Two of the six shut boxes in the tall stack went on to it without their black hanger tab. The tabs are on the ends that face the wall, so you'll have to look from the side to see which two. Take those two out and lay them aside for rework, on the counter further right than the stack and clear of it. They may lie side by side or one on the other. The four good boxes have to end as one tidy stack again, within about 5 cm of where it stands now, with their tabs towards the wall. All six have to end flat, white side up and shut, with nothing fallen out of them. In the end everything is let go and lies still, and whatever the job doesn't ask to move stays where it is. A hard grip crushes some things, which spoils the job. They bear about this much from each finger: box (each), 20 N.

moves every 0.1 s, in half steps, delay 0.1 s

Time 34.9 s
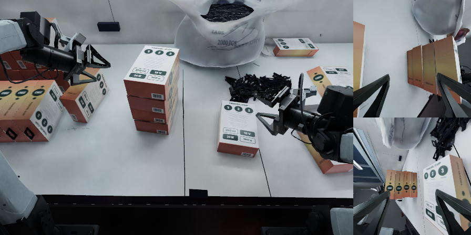C548 R554602356437524574533594497092 L438594385569560540570430485092

R466480533497516514500 L498478516497494471500
R452480538499516515500 L500480517497496469500
R434482541498514518500 L506482515497496465500
R462498534492516514500 L499484513498496473500
R463500538492518514500 L500484511495496472500
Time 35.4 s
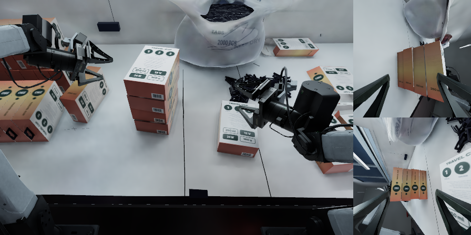C548 R541598359437518575525597498092 L443593384578549538557418488092

R451500540497516514500 L503480514497496471500
R433502543498514516500 L507480512495496465500
R458508536494516513500 L502480510494496472500
R460506535494516513500 L503478507493498471500
R449496539497516514500 L508474510497498469500
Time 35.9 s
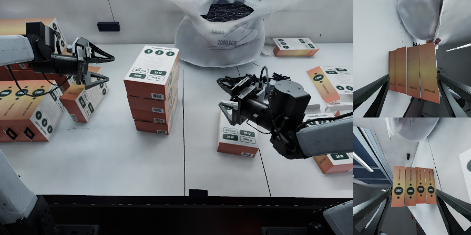C548 R528597363438512577517598499092 L446592385586535538541409490092

R431496542498514516500 L514476508493498466500
R455500535496514512500 L510476503490500474500
R458500536496514512500 L513470499488500470500
R448494537499514515500 L515466505495500470500
R427492539500512517500 L519470499488502464500
